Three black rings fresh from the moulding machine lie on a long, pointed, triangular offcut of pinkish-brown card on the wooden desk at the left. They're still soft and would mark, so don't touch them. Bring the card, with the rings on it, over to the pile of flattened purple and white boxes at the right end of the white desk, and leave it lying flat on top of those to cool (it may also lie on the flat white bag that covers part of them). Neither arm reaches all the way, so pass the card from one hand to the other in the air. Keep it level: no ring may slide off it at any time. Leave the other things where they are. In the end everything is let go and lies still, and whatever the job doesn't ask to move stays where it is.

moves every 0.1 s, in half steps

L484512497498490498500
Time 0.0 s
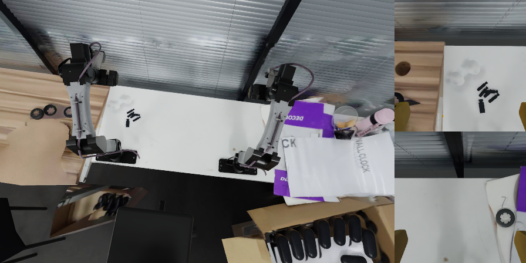C571 R584731372502589545599502490094 L408728384503588548600501493094

L468522496496482494500
L433548491489462489500
L407562487485446485500
L392578484482436479500
L387584484482430477500
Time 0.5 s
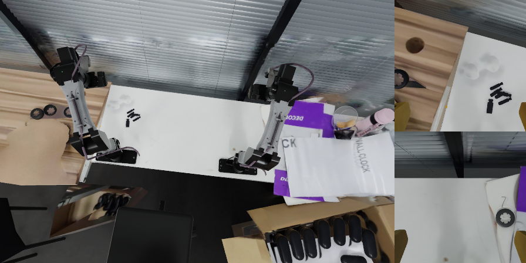C571 R584731372502589545599502490094 L391739382494592539597496522094

L385590485480428475500
L387590484480426473500
L384590483482424475500
L384590483482422475500
L382590479480422475500
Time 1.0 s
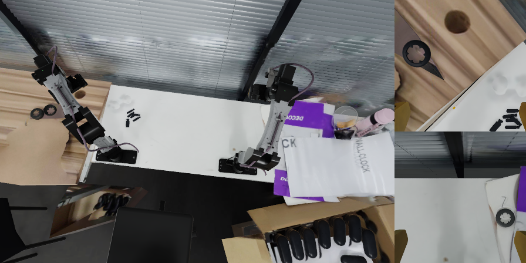C571 R584731372502589545599502490094 L366758379495598521574490567094

L380590479478422478500
L374580483481420481500
L371572488483420487500
L373570486483420489500
L376570483481422487500
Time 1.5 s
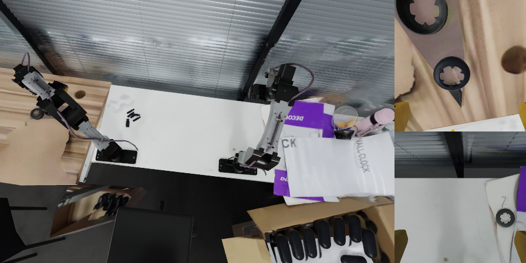C571 R584731372502589545599502490094 L341777376503600505532494595094

L403554485483436489500
L425540488487448493500
L457518493494468500500
L474504496498480502500
L486498495498488502500
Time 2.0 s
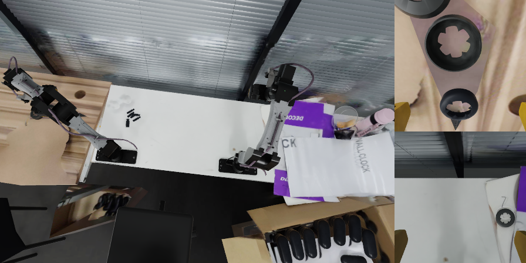C571 R584731372502589545599502490094 L331784375508600500509500600094

L486498497498490502500
L488502495498492502500
L490502495498494502500
L492502495
L494502494
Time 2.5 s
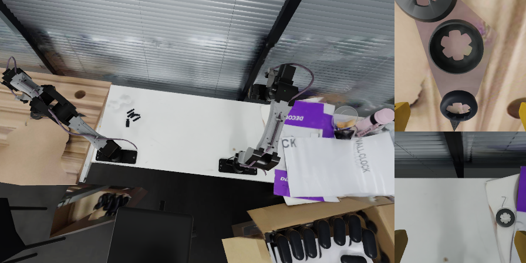C571 R584731372502589545599502490094 L330784374507600499506500600094

L496500498
hold
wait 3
L504512496
L507524491500498500500
L515546485
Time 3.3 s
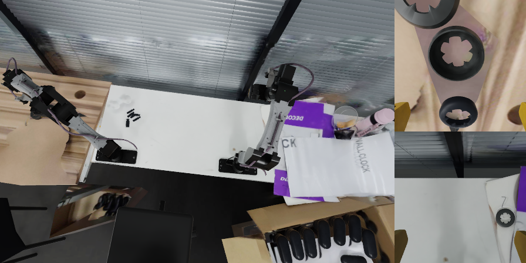C571 R584731372502589545599502490094 L329787374506600500505500600094

L520558478
L519556483
L515548487
L511534491
L511526491
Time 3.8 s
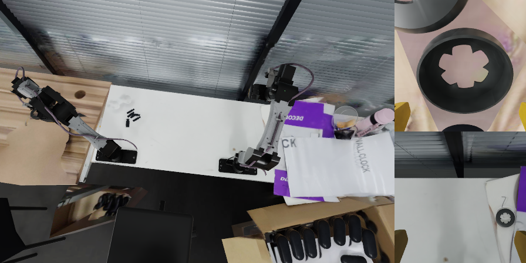C571 R584731372502589545599502490094 L331798372506600499505500600094

L510522493
L512524493
L511520491
L513516491
L511512491
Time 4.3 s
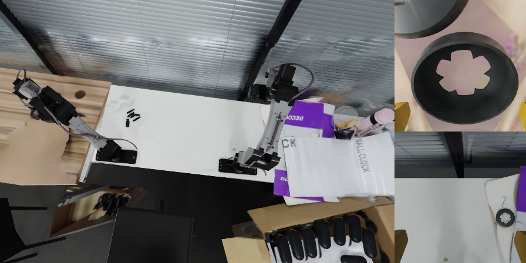C571 R584731372502589545599502490094 L330800372505600500505500600094

L512512493
L511512491
L511512491
L510510493
L504504498
L504502498
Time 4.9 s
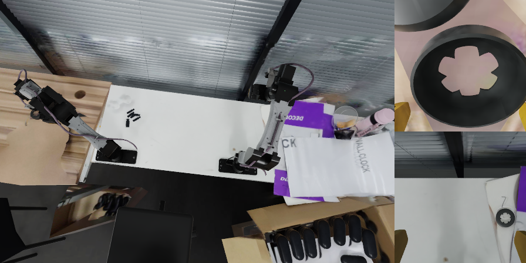C571 R584731372502589545599502490094 L331801372507600499505501600094

L504502498
L504502498
L502502498
L504502498
hold
L502502498
hold
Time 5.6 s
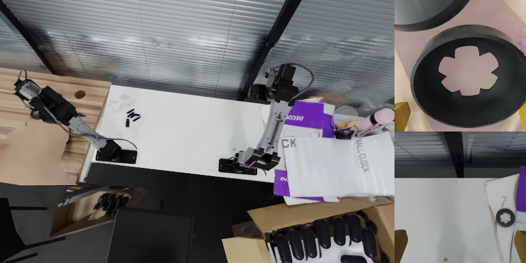C571 R584731372502589545599502490094 L331801372507600500504500600094

hold
hold
L502502498498500498468
L502502498498500498468
L500502500500500500485
L498502500500500500487
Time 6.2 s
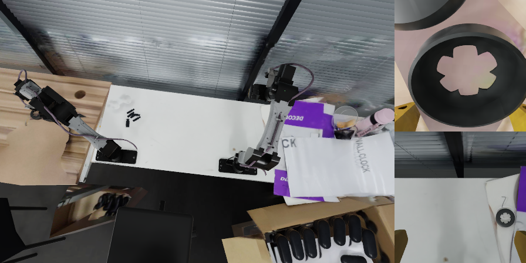C571 R584731372502589545599502490094 L332801372507600500504500600076

L500502500500500500487
L500502500500500500487
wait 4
L496494502
L494486504500500502490
L508474505
L524464504500502502490
L560450503500506502490
L589436505502510502490
R486506495502494502500 L617420515506514506490
R471512488504488502500 L628406526511516509490
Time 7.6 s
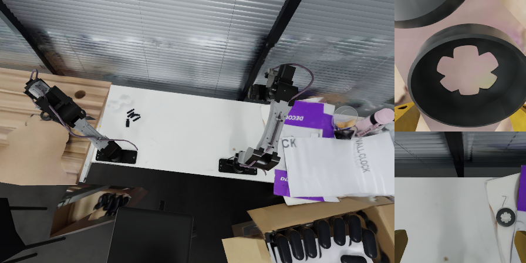C571 R584732371502590544600503491094 L349797368512599493510506599076

R442524474510478503495 L638402528513516511490
R413524464518466505495 L646408527515514511490
R386532452523456508492 L652420523513512509490
R374538447525450510494 L654428523513510507490
R369546444523448510492 L654442523512510505490
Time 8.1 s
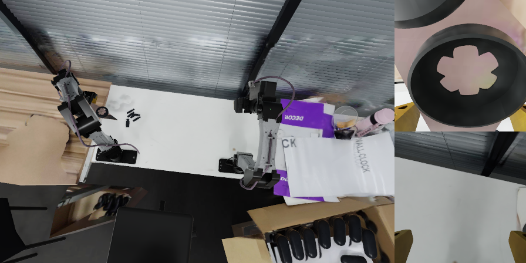C571 R564740363486584552598505518083 L382784370507599492526506596076

R369548444521450510495 L656454520514508503490
R371550443521452512493 L660464516514506501490
R376552445519456513494 L663470514514504499490
R382554445517460511492 L665474514512502497490
R388556446517464509495 L667476511512500495490
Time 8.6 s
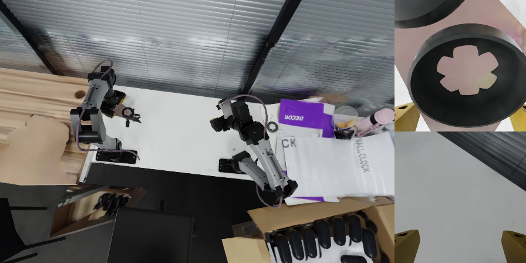C571 R533751351456573553580506560071 L415782371502600492540506591076

R392558450517468509493 L669476509512500493490
R396556452517468509494 L671476509510498493490
R401562469515476507493 L670476515509498491490
R405566485514480503495 L668474521511498489490
R419574514508492499495 L652472519511498487490
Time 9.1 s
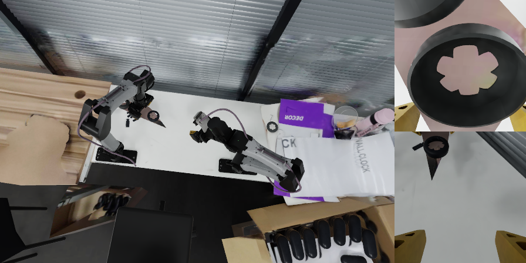C571 R507762344436562546560502580060 L447783370499600492549508587076

R434580533 L638470516509498487490
R457566535500504494500 L607470514509498487490
R468546528 L587470511509498487490
R485522517 L559470510507498485490
R497510508 L543468511507498485490
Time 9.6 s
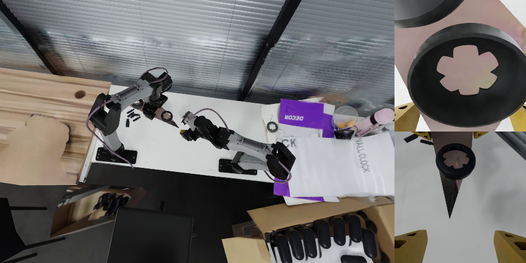C571 R498774348438564545559501581058 L461783370498600493549507587076

R502500504 L531470510507498487490
R502498504 L531470510507500485490
R502498506 L531470510507500487490
R502498506 L531470510507502487490
R502500504 L525474506505502488490
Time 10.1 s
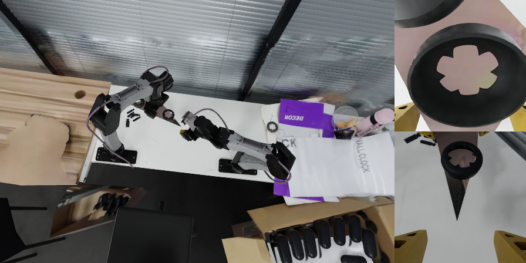C571 R498774349437564545559501581058 L463781372501600495549504587076

L514482501503502492490
L508488501
L506488502
L504490502
L502492502
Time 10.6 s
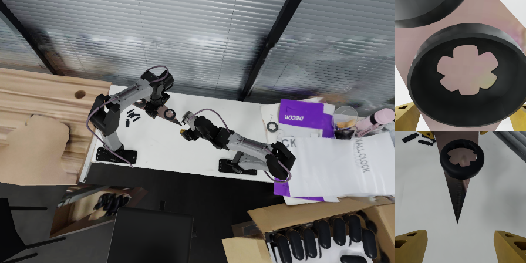C571 R498774349438564546560501580058 L465780372503600495549502587076

L500494502
hold
hold
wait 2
R490506505
R481512511
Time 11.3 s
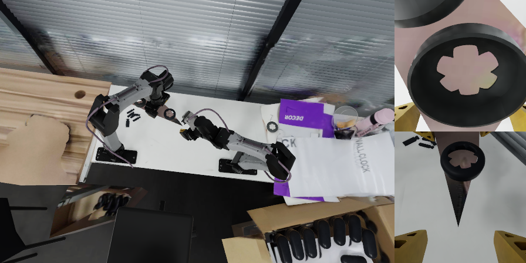C571 R497773350437562547560501580058 L465779372504600496549501587076

R469528518500498498495
R462542523498498496495
R458540525498498494493
R458532527498498496495
R460510527500498498494
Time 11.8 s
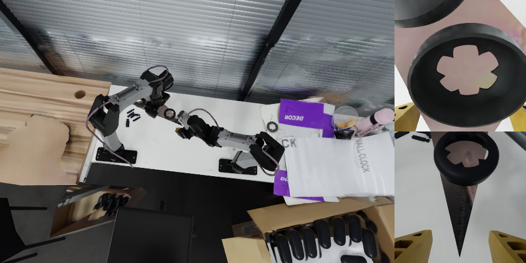C571 R491783353439565546560500580048 L465779372504600496549501587076

R460490527
R470482522
R477484516
R483486513
R483484513
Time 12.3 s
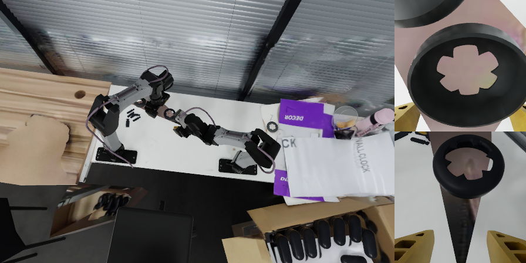C571 R489783355439565546559499581045 L465779372504600496549501587076

R483484513
R483484513
R489488509
R492494503
R496498500
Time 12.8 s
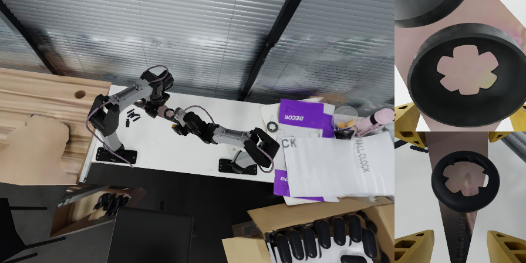C571 R487781357438563547560499580045 L465779372504600496549501587076

hold
hold
hold
R500500500498500500485
R500500500498500500485
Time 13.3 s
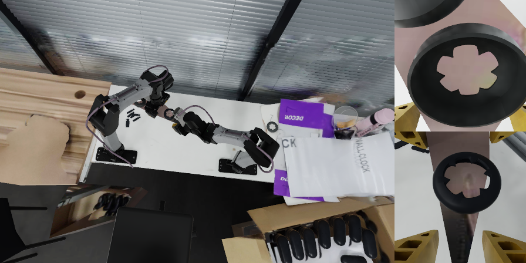C571 R486781357438563546559500581034 L465779372504600496549501587076

R500502500500500500493
hold
R502504498
hold
R502502498500500500491
R502502498500500500491
R502502498500500500475
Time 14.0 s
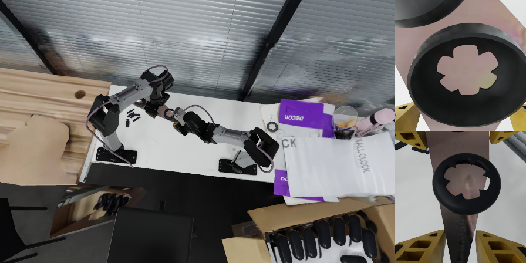C571 R486781357438563546559500581025 L465779372504600496549501587076

R502502496498500500476
R502502498498500500477
R502502498500500500477
hold
hold
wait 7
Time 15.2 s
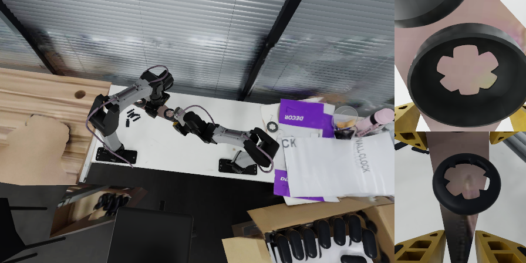C571 R486781357437563546559500581024 L465779372504600496549501587076

hold
L500500500500500500514
hold
L500500500500500500496
R496494500 L500500500498500500489
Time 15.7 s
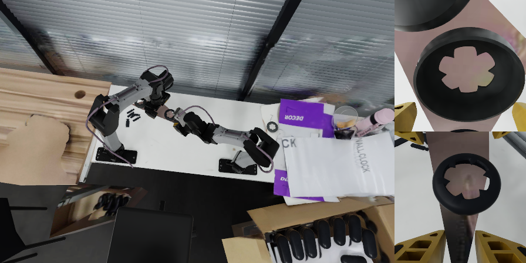C571 R487782357438564546559500581024 L465779372504600496549501587079

R496494500 L500500500498500500495
R496494502
R498494502
R498494502 L500504498
R496494502 L500504498500500500517
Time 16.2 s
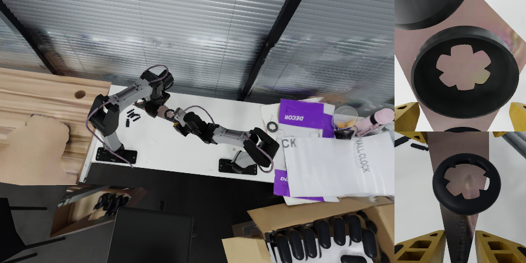C571 R487782357438564546559500581024 L465779372505600497549501587081

R498494502 L500504498500500500517
R498494502 L498504498498498502508
R498494502 L498504498
R496494502
R496494502
R496496502 L502496502500500500500
R498500504 L504488506502500498500
R498504504 L502472506
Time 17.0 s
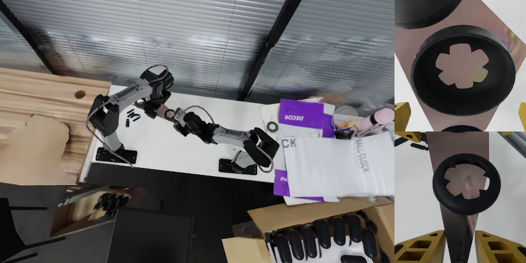C571 R487782357438564546559500581024 L465778372505600497549500587093

R498510502 L500458506
R498514500 L498436502500500500500
R500524498 L494418502
R504530498 L493402509513500489500
R508536495496500494490 L491394513524500478500
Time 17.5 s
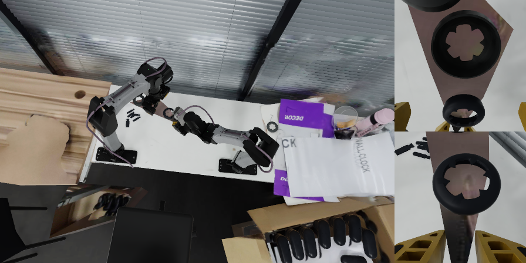C571 R485780357436561547559500581024 L465764372506600498549499587093

R524536496496502494490 L459404517528500474500
R538534495495502492490 L433418521528500476500
R566532497497504492490 L412444525523502480500
R586518502500506494490 L403466521517506487500
R612514502502506496490 L421484516511510491500
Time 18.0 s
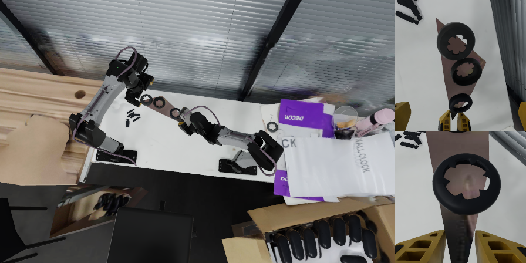C571 R496782359439562550563500577024 L449749378520597516543476587093

R626514501502504496490 L443490510508512493500
R638518498502504494490 L472498502504512494500
R636518496502500494490 L488502497502510496500
R634518494500498496490 L497504492500508498500
R630518492500494498490 L498504494
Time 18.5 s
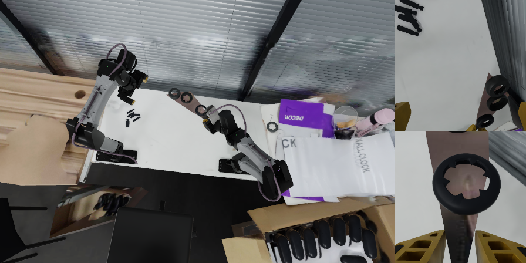C571 R528781363449563559574498567024 L444747379524595518546473584093

R624516489500490500490 L498504494
R615514487500486502490 L496506494
R607510482502484502490 L496504496
R601496486510484503490
R602478494518486503490
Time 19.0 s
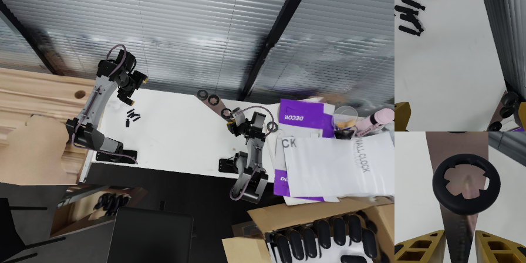C571 R560786360457569558582504556024 L444748378524595517547473584093

R604472496522490502490
R608476492524496500490
R611478488526502496490
R615482479524512494490
R618484473521518492490
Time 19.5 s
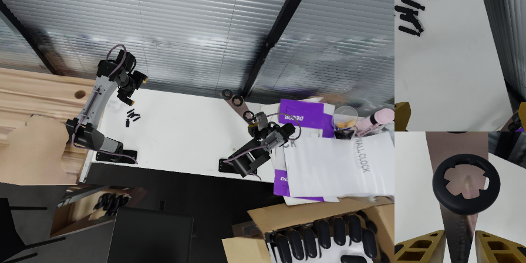C571 R587784355466566566590503543024 L444748378524595517547473584093

R620488463517526493490
R619490457516532495490
R619496449514538497490
R618500445512542499490
R618506443512546501490
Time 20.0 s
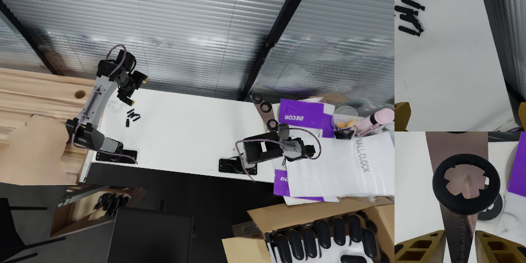C571 R615784343491566575599497514024 L444748378524595517547473584093

R620512443512548501490
R618518445510550505490
R612522445511550511490
R597526453511548515490
R581532460509544517490
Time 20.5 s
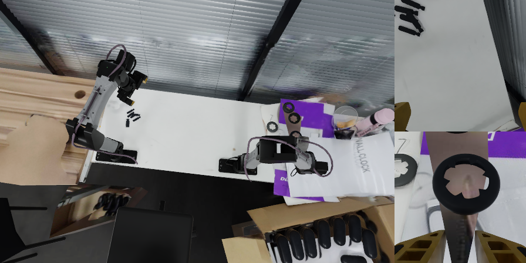C571 R641788330520564574598491482024 L444748378524595517547473584093

R556534472509534519490
R541538479507528519490
R519536489505518518490
R506532496505510516490
R498526500505506512490
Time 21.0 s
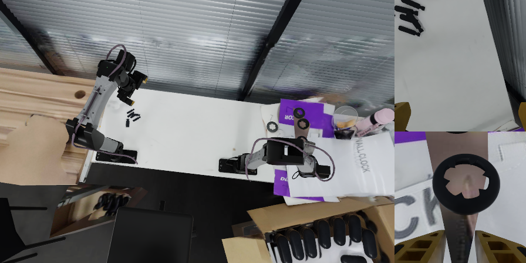C571 R648793326526566571595496469024 L444748378524595517547473584093

R498522500505504510490
R496518502507502510490
R494516502507502510490
R494512502507502508490
R496510502506502506490
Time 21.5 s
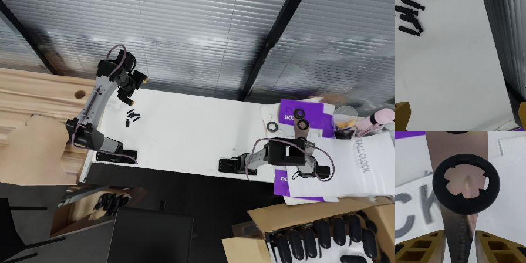C571 R648795326525566570595497469024 L444748378524595517547473584093

R496510502506502506490
R496510504507502508490
R494508502507502508490
R496506502504502504490
hold
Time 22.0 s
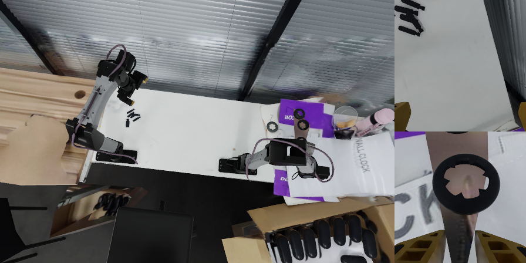C571 R648795326525566571595499467024 L444748378524595517547473584093

R496502502
R494502502
R494502502
R494502502
R494502502
R494502502
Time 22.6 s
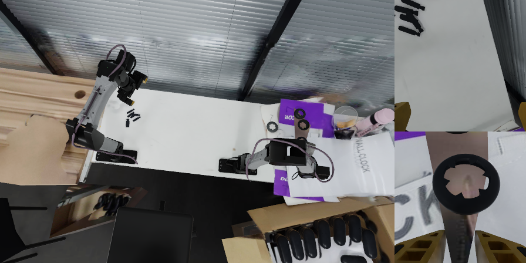C571 R648795326525565571594500467024 L444748378524595517547473584093

R494502502
R496502500
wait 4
R500502500496498500490
R500504500
hold
R500504500494500500514
R500504500494500500505
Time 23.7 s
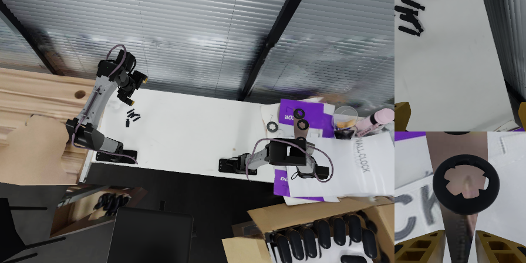C571 R648796326525565572594500467029 L444748378524595518547473584093

R500504498494500500531
R502504496494500500525
R499494488494500500521
R499482482494500500508
R500456476492500497507
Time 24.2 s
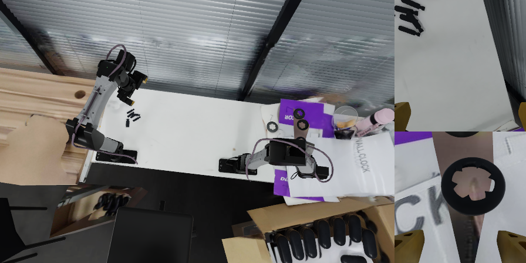C571 R645795326521565573595505468064 L444748378524595518547473584093

R506430467491500493500
R515398465493500484500
R523378464494498478500
R520380468497496480500
R518390473497496480500
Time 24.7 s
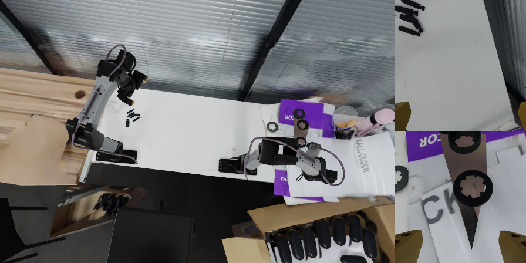C571 R643778320520567571594508466067 L444748378524595518547473584093

R516412479497496480500
R515426483497496480500
R513446489497496484500
R513462491499498484500
R512470495499498486500
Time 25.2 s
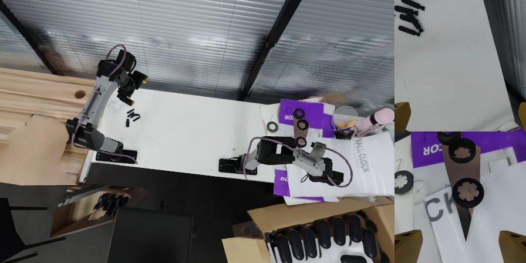C571 R644771318521568571594505467067 L444748378524595518547473584093

R510474495499498488500
R510474497499498488500
R510474497499498488500
R508476497499498490500
R506482500500498494500
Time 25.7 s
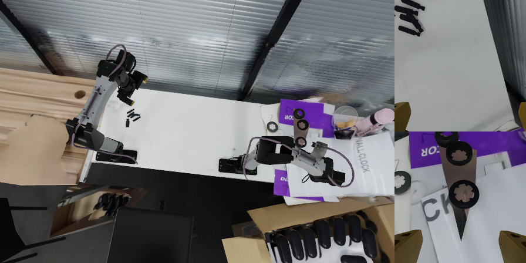C571 R645768318524567570595501467067 L444748378524595518547473584093

R502492500
hold
hold
hold
hold
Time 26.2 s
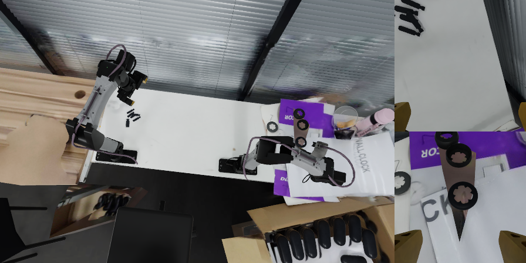C571 R645767318524567570595500468067 L444748378524595518547473584093

hold
hold
hold
hold
hold
